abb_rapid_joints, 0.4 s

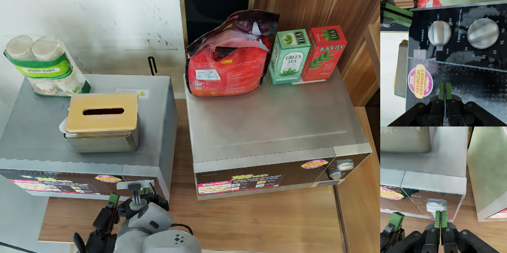R joints 45 21 18 -108 -79 158 91, 363 446 266, 58 48 -66, 63 -78 -1, 0. L joints 136 51 -42 -152 -90 99 -75, 311 544 181, 90 22 39, 38 8 -92, 0. Camera 236 157 1122, 37 31 -88, 55 -83 -6
T_ROB_R: MoveAbsJ [45.1,21.1,18.2,-107.7,-79.2,158.5,91.5], vmax, fine, tool0;
T_ROB_R: g_MoveTo 0.0;
T_ROB_L: MoveAbsJ [135.8,50.6,-42.2,-152.4,-89.8,98.6,-75.4], vmax, fine, tool0;
T_ROB_L: g_MoveTo 0.0;

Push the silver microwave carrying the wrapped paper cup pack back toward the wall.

T_ROB_R: MoveAbsJ [46.1,21.3,17.7,-107.0,-78.6,157.7,91.0], vmax, fine, tool0;
T_ROB_R: g_MoveTo 0.4;
T_ROB_L: MoveAbsJ [136.0,48.6,-42.8,-153.8,-90.5,98.8,-75.3], vmax, fine, tool0;
T_ROB_L: g_MoveTo 0.2;
